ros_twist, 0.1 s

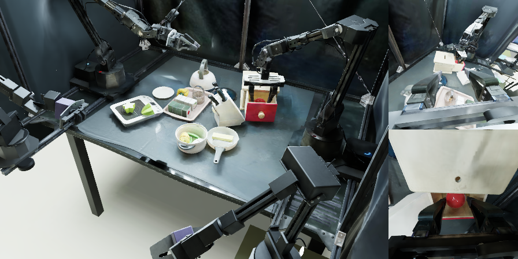R 106 -206 76, 1 1 -100, 41 -91 -1, 50. L 117 90 241, 27 -95 -18, -91 -31 28, 59. Camera -948 -481 799, 68 37 -63, 48 -88 0

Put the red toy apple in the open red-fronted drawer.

right_twist: {linear: {x: 0.000, y: 0.000, z: 0.000}, angular: {x: 0.00, y: 0.00, z: 0.00}}
right_gripper: {position: 0.038}
left_twist: {linear: {x: 0.000, y: 0.000, z: 0.000}, angular: {x: 0.00, y: 0.00, z: 0.00}}
left_gripper: {position: 0.059}
